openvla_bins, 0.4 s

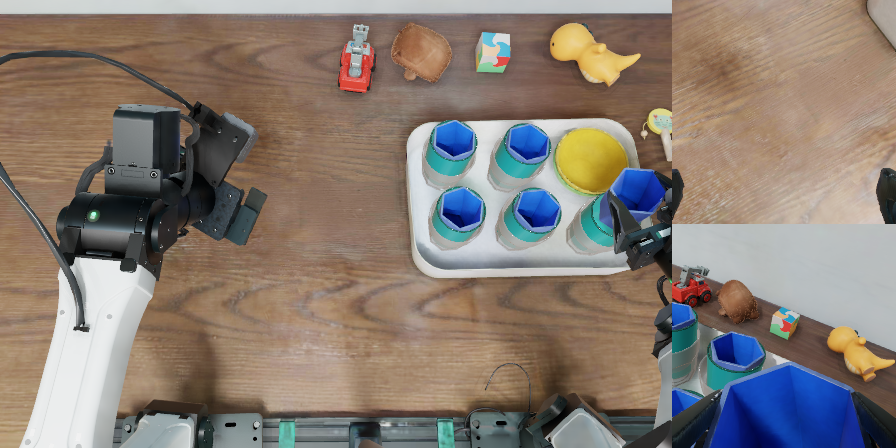R 393 -44 736, -31 -82 49, 92 -39 -8, 60. L -135 -50 711, 28 -22 94, 86 49 -14, 91. Camera 906, 1 -32 -95

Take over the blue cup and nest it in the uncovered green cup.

132 131 135 128 129 130 136 117 131 130 129 128 119 254
